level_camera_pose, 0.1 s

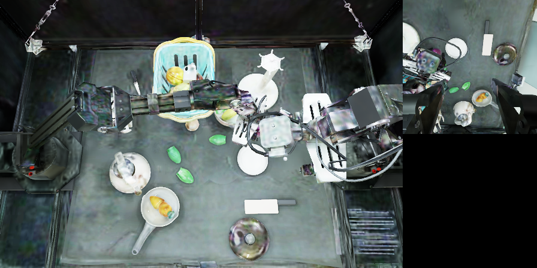R 202 556 144, -9 100 0, 5 0 -100, 61. L 170 803 270, 45 88 -13, 42 -8 90, 35. Camera 910, 1 95 31, 100 -1 0
R551639286491600500505500400061 L542701318545588487542492590035

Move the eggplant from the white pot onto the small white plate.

L545706306540590486551491586000
